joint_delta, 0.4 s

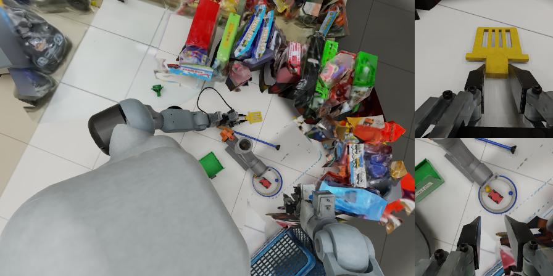R joints 95 53 -142 134 103 -26 -9, 311 -177 433, 13 22 -97, 87 -50 0, 27. L joints 68 -68 -1 -56 -21 -22 3, 454 185 11, 85 -30 -44, -34 -94 0, 24. Camera 109 29 1191, 8 14 -99, 86 -51 0

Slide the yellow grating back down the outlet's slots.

R500500500500500500500501 L525550505360528579481476
